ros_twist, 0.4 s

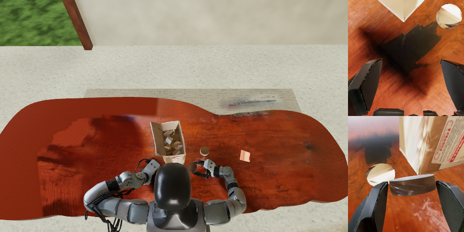R 269 -95 50, 26 93 -26, 96 -26 0, 50. L 213 111 95, 43 -38 -82, -66 -75 0, 66. Camera -127 -7 1117, 57 2 -82, 2 -100 -2

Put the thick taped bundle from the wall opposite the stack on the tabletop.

right_twist: {linear: {x: 0.000, y: 0.000, z: -0.015}, angular: {x: 0.00, y: 0.00, z: 0.00}}
right_gripper: {position: 0.039}
left_twist: {linear: {x: 0.000, y: 0.000, z: 0.000}, angular: {x: 0.00, y: 0.00, z: 0.00}}
left_gripper: {position: 0.066}
